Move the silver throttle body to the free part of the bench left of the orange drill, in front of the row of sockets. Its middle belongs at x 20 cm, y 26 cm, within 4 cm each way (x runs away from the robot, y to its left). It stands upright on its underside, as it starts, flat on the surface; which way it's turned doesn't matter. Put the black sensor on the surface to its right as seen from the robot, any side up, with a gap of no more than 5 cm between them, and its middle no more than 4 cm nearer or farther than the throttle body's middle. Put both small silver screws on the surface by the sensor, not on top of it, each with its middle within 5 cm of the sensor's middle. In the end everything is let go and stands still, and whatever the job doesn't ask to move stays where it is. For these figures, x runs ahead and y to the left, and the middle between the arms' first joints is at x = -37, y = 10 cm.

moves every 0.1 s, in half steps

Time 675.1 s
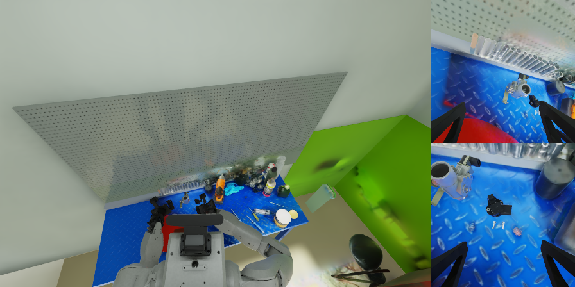C546 R483810390470576558589501545089e590775300 L421779376497560580585460533090e422791234

done
